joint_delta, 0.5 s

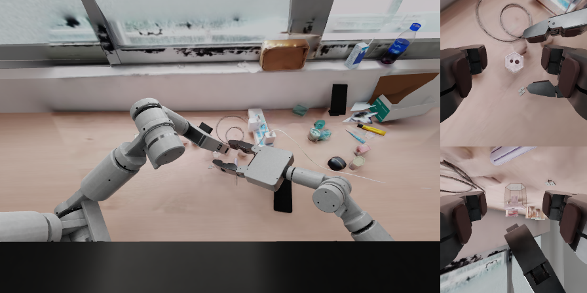R joints 94 -87 58 94 38 -39 -38, 512 -19 43, 51 74 -45, -82 58 2, 101. L joints -107 -102 150 -107 2 98 -23, 535 14 95, 39 -31 -87, -64 -77 -1, 102. Torso joints 351. Base. Head 0 58. Camera 65 -1 822, 53 0 -85, 0 -100 0

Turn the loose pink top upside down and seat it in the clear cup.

done
